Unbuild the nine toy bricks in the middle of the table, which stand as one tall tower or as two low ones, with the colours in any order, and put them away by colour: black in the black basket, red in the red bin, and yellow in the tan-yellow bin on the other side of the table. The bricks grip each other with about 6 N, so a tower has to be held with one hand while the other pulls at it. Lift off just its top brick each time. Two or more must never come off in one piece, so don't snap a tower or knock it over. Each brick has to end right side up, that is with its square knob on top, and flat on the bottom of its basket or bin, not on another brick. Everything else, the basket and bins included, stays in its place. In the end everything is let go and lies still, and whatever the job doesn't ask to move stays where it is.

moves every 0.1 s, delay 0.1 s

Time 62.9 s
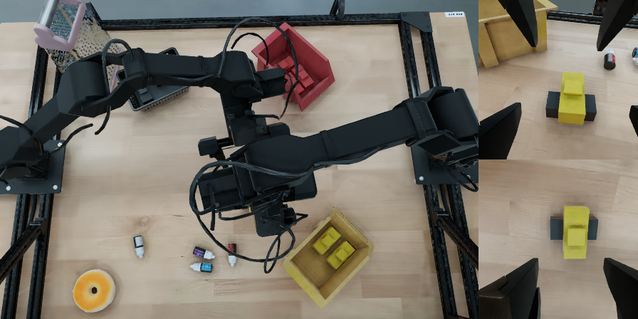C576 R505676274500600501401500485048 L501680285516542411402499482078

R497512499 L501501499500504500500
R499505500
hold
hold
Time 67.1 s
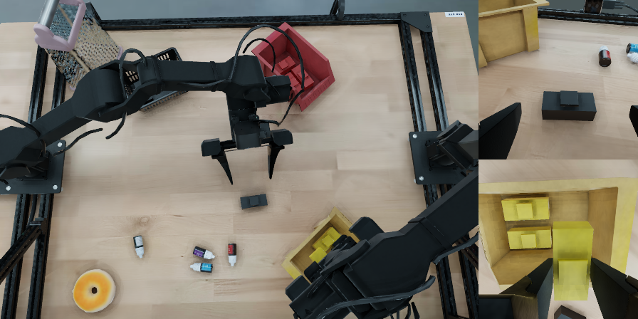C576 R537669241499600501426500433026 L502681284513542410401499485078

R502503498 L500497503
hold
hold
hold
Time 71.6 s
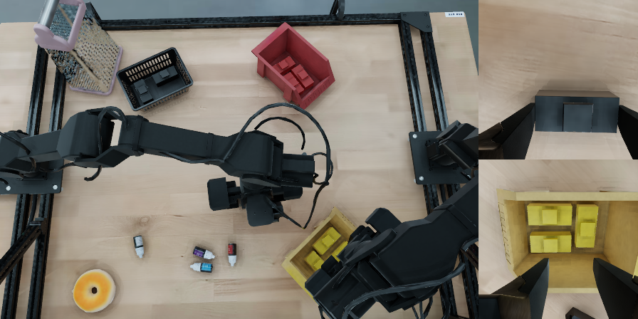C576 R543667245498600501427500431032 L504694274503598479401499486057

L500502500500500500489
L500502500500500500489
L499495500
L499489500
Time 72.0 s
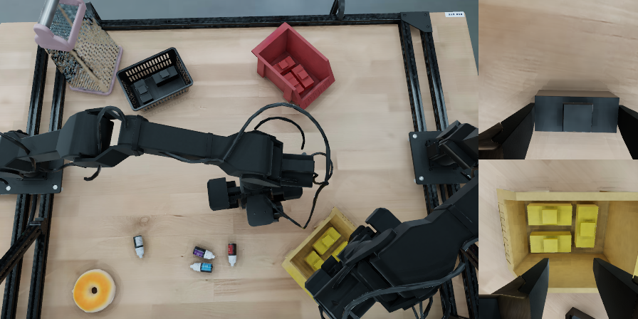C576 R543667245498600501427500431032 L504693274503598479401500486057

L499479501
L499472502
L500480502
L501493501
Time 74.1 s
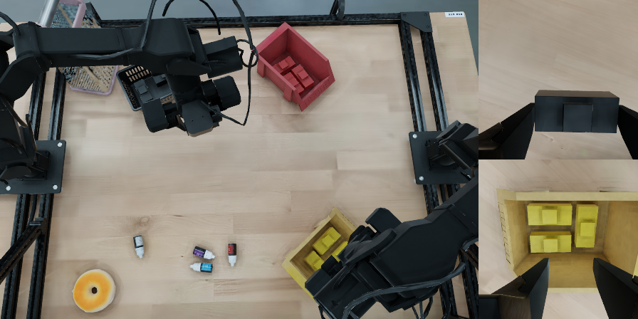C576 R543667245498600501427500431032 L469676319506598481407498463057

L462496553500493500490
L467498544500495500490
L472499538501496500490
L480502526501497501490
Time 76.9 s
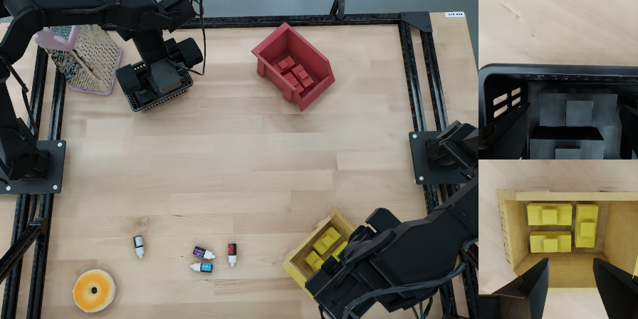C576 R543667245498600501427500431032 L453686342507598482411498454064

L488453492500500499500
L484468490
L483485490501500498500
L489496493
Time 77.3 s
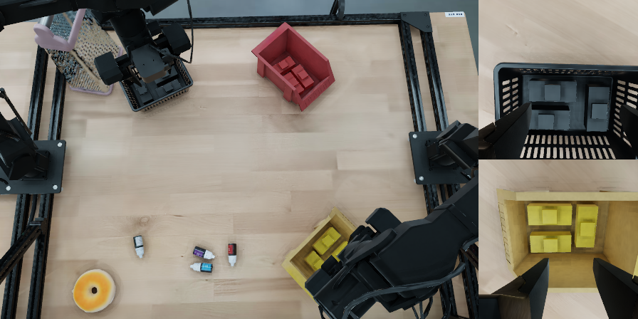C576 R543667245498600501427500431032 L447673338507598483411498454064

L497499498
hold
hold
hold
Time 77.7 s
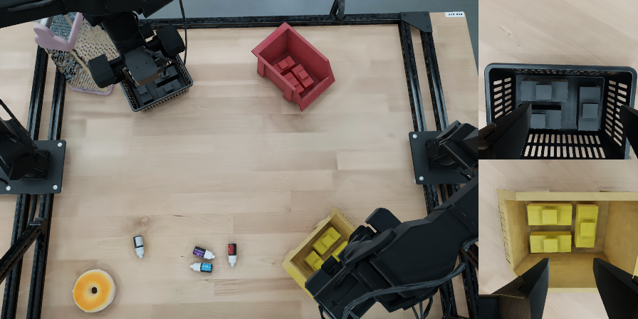C576 R543667245498600501427500431032 L446673338508598483411499454064

hold
hold
hold
hold
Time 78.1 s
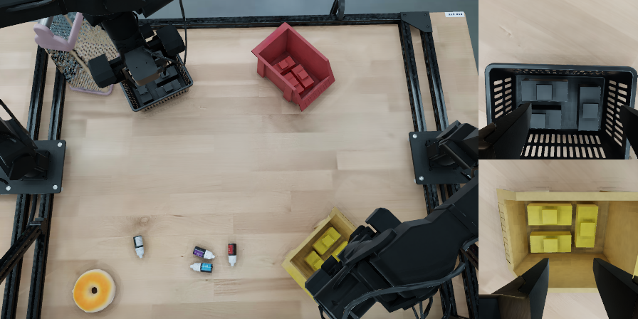C576 R543667245498600501427500431032 L446673338508598483411499454064

hold
hold
hold
hold
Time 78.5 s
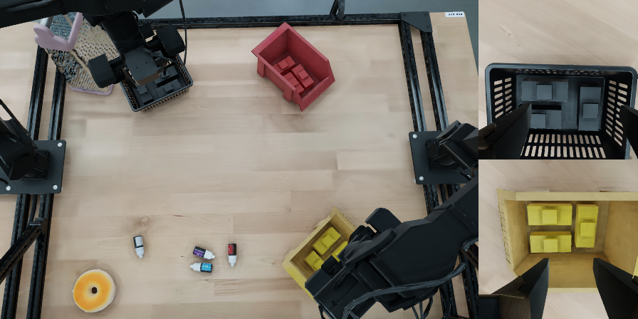C576 R543667245498600501427500431032 L446673338508598483411500454064

hold
hold
hold
hold
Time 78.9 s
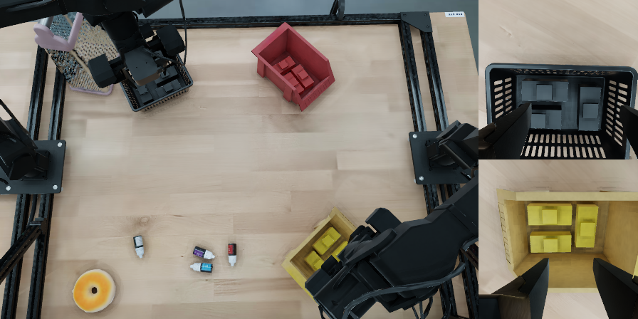C576 R543667245498600501427500431032 L447673338508598483411500454064

done
